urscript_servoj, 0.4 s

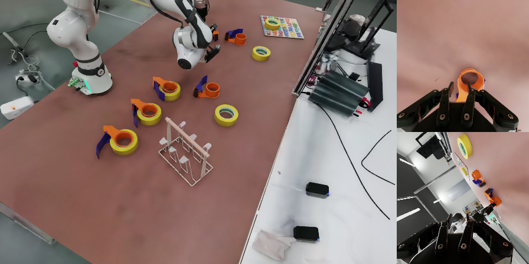R joints 9 27 20 -127 109 108 -34, 425 -23 235, -3 100 0, -55 -2 -84, 41. L joints -41 8 -11 -150 26 152 83, 270 217 67, 10 16 -98, -38 92 11, 42. Camera 851 -1134 873, -22 55 -80, 89 45 6
servoj([0.1656, 0.4654, 0.3487, -2.2120, 1.9106, 1.8894, -0.5884]) # right
rq_move(137) # right
servoj([-0.7196, 0.1389, -0.1963, -2.6187, 0.4589, 2.6580, 1.4526]) # left
rq_move(134) # left

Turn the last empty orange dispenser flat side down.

servoj([0.1691, 0.4849, 0.2816, -2.1618, 1.8435, 1.8674, -1.3669]) # right
rq_move(136) # right
servoj([-0.7226, 0.2445, -0.1681, -2.5860, 0.5483, 2.7134, 1.3774]) # left
rq_move(136) # left
